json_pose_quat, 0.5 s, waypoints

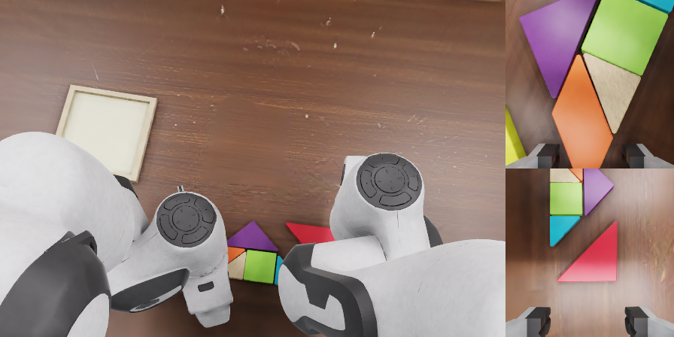R 378 -152 104, 0 0 -100, 100 -1 0, 57. L 332 70 16, -1 1 -100, -92 -39 0, 47. Camera 149 -34 1020, 34 4 -94, 12 -99 0
{"right": {"position": [0.378, -0.152, 0.104], "rotation": [0.000, 0.710, 0.704, -0.002], "gripper": 0.057}, "left": {"position": [0.332, 0.070, 0.016], "rotation": [0.002, -0.834, 0.551, 0.004], "gripper": 0.047}}

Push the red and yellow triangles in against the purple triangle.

{"right": {"position": [0.380, -0.162, 0.086], "rotation": [0.000, 0.707, 0.708, -0.003], "gripper": 0.040}, "left": {"position": [0.347, 0.102, 0.061], "rotation": [0.001, -0.798, 0.602, 0.000], "gripper": 0.042}}
